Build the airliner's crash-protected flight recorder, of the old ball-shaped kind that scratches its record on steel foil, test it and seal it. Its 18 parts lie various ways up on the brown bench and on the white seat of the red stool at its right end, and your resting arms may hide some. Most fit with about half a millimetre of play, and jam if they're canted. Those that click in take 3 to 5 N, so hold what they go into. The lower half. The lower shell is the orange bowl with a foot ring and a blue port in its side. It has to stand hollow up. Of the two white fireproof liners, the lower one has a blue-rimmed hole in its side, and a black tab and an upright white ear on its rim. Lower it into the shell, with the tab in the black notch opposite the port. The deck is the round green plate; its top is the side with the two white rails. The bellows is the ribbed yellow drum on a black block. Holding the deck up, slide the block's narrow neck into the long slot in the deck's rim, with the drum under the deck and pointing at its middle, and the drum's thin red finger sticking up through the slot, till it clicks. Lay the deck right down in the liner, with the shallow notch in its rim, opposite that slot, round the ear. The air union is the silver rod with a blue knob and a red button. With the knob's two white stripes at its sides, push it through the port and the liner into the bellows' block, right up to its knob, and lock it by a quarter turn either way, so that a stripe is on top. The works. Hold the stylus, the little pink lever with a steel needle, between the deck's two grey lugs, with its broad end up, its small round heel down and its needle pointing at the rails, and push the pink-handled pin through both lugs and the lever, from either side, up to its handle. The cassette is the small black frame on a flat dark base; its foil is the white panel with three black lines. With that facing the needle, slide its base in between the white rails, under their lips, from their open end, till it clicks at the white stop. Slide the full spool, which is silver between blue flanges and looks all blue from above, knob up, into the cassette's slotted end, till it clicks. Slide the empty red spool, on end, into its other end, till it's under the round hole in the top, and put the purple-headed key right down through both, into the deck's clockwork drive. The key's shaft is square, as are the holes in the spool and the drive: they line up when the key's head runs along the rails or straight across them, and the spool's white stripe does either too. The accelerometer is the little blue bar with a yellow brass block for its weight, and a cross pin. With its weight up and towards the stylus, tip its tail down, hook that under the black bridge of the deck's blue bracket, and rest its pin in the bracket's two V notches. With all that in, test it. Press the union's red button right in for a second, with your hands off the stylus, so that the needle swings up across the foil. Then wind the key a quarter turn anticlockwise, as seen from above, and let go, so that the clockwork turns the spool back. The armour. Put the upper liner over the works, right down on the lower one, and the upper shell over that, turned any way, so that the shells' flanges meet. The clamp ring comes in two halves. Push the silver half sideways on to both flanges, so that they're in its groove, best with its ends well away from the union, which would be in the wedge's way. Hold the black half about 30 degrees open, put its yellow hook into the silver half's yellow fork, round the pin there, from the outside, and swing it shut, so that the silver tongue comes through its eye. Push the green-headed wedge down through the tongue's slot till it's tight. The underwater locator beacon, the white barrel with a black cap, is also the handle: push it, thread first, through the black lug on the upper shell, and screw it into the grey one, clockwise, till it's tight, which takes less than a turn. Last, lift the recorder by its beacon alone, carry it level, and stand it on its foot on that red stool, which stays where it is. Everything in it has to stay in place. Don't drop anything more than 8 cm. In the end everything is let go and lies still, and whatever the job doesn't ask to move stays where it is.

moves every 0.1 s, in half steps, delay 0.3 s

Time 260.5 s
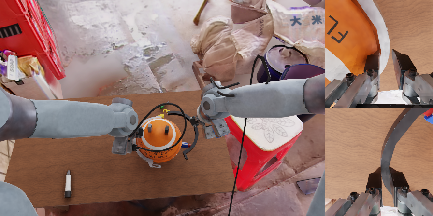C561 R533708349491596528407502463011e588567296 L469706338500596528401498510016e424563280

R496500499 L506424503494486483483
L502436512496488485492
L498460518494482485500
L493478521488474480500
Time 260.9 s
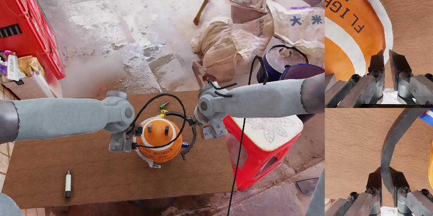C561 R532709349491596528407502463011e588568297 L470695335507597523400506504000e419560275

L487490526486472480500
L484498528484472480500
L485502526484472480500
Re508508503 L482502528484470482500
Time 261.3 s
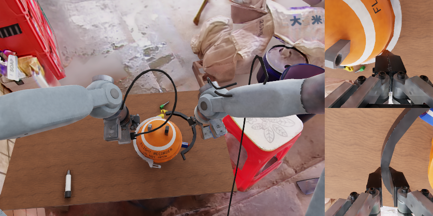C561 R532708349491596528407502463011e588568297 L471690338518597517403520487000e414560271

Re510508503 L485504524482472482500e491520511
L481504526482472484500
L481504526480472483500
L481504524480474483500
